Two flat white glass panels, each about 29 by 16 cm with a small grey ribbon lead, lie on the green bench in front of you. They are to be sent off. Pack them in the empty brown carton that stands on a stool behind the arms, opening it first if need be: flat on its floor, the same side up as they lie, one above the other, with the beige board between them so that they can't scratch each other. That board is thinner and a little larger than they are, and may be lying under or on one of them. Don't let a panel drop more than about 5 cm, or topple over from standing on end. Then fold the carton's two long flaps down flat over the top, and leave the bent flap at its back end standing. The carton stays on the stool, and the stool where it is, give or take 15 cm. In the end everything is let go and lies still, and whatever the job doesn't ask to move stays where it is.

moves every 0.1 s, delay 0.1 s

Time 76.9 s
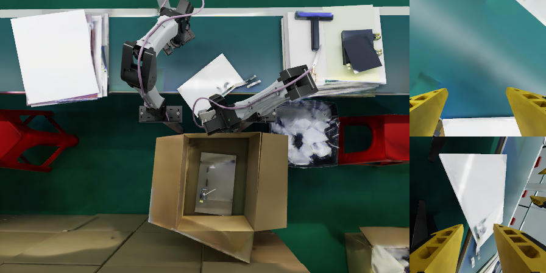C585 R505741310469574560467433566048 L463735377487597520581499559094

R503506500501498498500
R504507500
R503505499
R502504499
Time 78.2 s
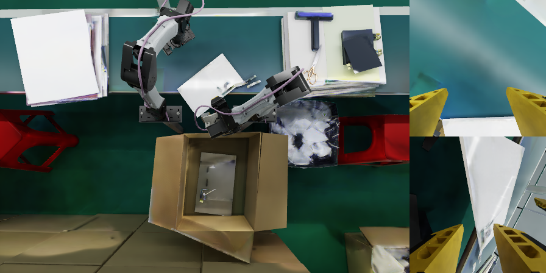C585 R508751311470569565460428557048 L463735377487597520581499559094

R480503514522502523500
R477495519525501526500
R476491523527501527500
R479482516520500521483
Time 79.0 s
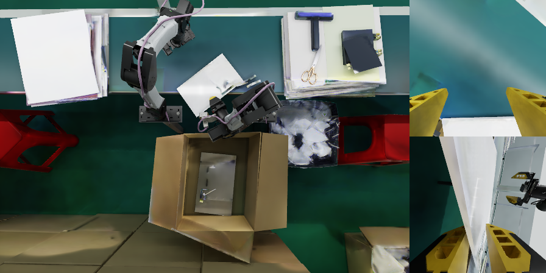C585 R502751317454534582480406528020 L463735377487597520581499559094

R495469504506501499484
R498479503504501498490
R500494501499501496493
R501479499493501492493
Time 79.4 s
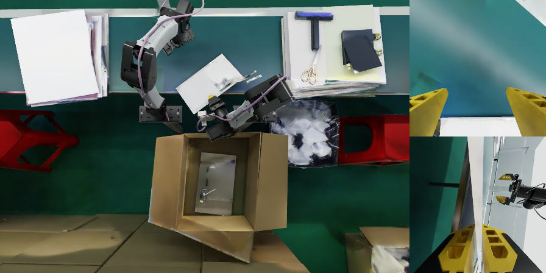C585 R500743318453528584483404523008 L463735377487597520581499559094

R501460496487501487493
R501443494482501483493
R504436495483500481493
R510457501492500481493
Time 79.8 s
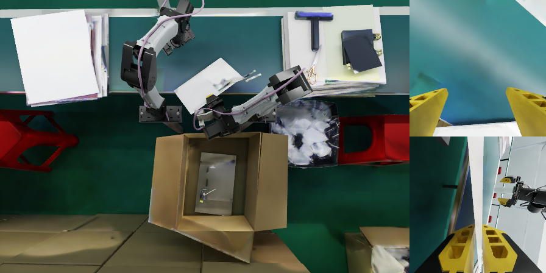C585 R497732314455546577478411541008 L463735377487597520581499559094

R515479506500500483493
R516494509505500487493
R510494509505500493493
R503490508505501498493
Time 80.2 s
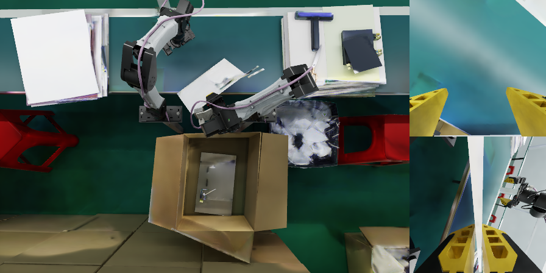C585 R500726313462558572465419546008 L463735377487597520581499559094

R501488507505501500493
R500488506504501502493
R498488504504501503493
R496488504503501504493
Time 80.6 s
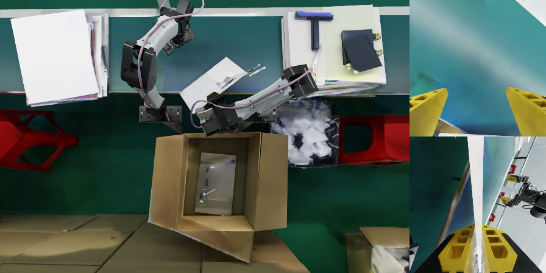C585 R501727314464558573462419545008 L463735377487597520581499559094

R496489503503501504493
R497492503503500503493
R498495501
R499498501
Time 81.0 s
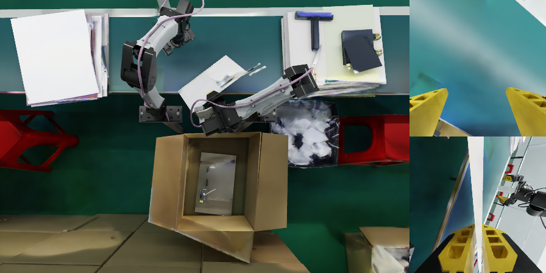C585 R501724315463556575464417544008 L463735377487597520581499559094

hold
hold
hold
hold
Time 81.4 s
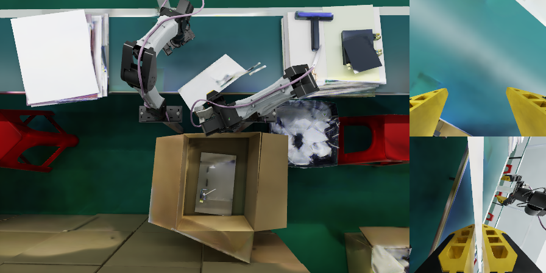C585 R501723315463555575464417543008 L463735377487597520581499559094

R502476489489491496493
R504452479479481491493
R505440463472472488493
R508448452471466483493
R510482431479458475493
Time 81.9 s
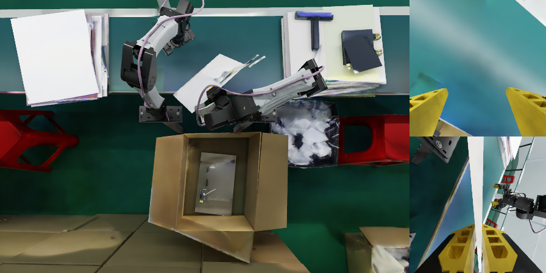C585 R499704311451564559460423550008 L463735377487597520581499559094

R510507414484454472493
R509520398487453474493
R508522395489458478493
R509521395490468485493
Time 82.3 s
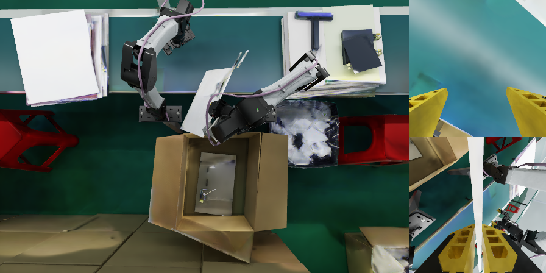C585 R501700288446578531427438529008 L463735377487597520581499559094

R511519396490476489493
R513520397491486493493
R514523396492495496493
R516525398493500498493
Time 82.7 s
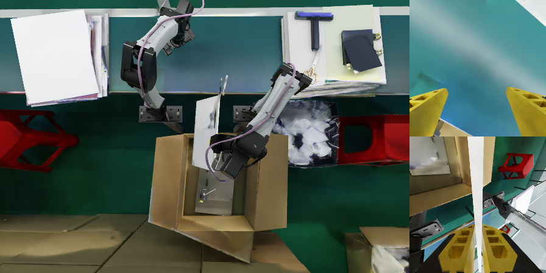C585 R503705257447583517416445505008 L463735377487597520581499559094

R516525401494504500493
R514524408495506501493
R514522415497506501493
R514520430499505501493
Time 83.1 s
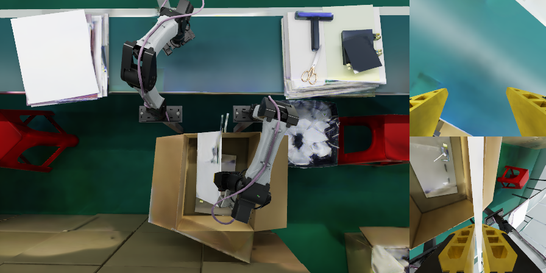C585 R506712224444582513418443504008 L463735377487597520581499559094

R515519444501505500493
R515516464503504498493
R513514476504504498493
R511511492505503497493
